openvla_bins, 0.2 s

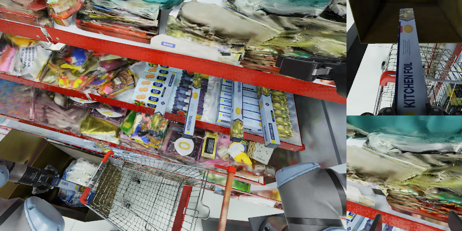R 260 -116 346, -14 -46 88, 99 -5 13, 87. L -587 345 845, 52 52 68, 17 -84 51, 33. Camera 1675, 5 -51 -86

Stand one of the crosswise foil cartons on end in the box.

128 128 128 128 128 128 254 130 162 152 128 129 127 1
